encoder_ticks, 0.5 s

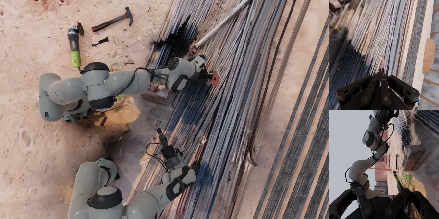R joints -34 21 14 -134 68 85 -65, 441 -124 237, 1 100 0, 0 0 -100, 88. L joints -19 51 4 -77 -52 168 -35, 866 33 150, 65 -31 -70, 63 -30 72, 3. Camera 480 -109 1305, 3 6 -100, 92 -40 1
1660,2292,2208,525,2825,3016,1312,88,1831,2623,2095,1176,1454,3960,1654,3

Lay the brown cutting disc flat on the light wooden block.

1660,2293,2208,525,2825,3016,1312,88,1831,2624,2095,1170,1458,3961,1653,0
